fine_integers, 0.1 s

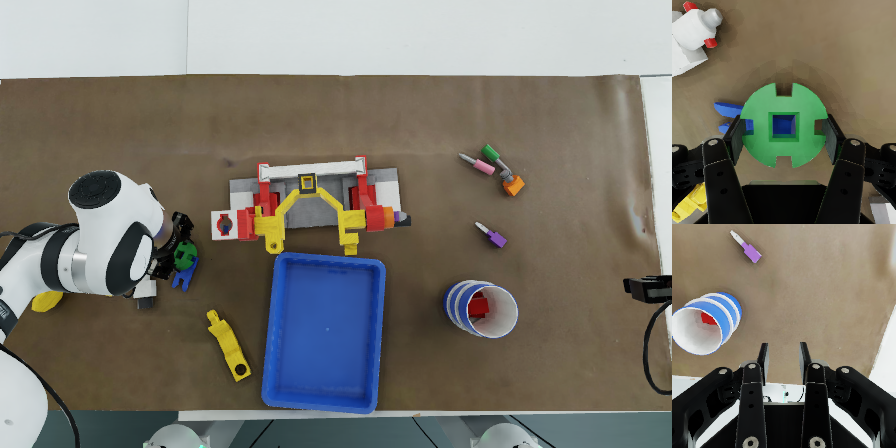R 429 -455 307, 0 0 -100, 9 -100 0, 32. L 488 356 22, -25 4 -97, 92 -31 -24, 67. Camera 459 2 858, 12 0 -99, -1 -100 0
42950,-45485,30668,-31364,-1362,16,3241,48765,35617,2185,-23980,-17260,2667,6686

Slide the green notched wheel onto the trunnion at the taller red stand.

42948,-45485,30671,-31372,-1339,14,3255,48633,35625,5175,-23946,-17245,2719,2676
